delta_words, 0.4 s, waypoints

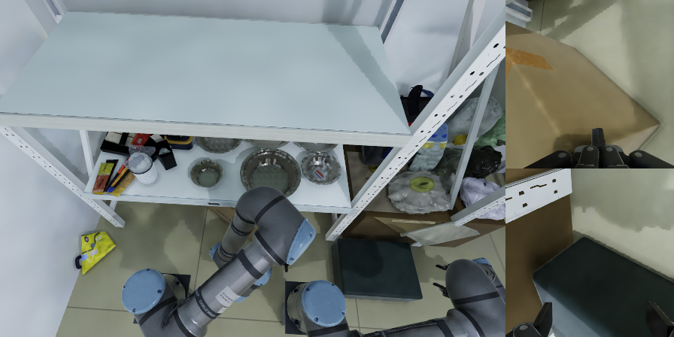R 869 1320 238, -54 64 55, -5 63 -77, 87. L 106 1228 365, 22 76 61, 5 61 -79, 1. Camera 1029, 1 85 52, 100 -2 0

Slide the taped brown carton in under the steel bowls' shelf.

R right 0 open 1 L right 4 down 3 away 2 tipaway 1 cw 1 close 1
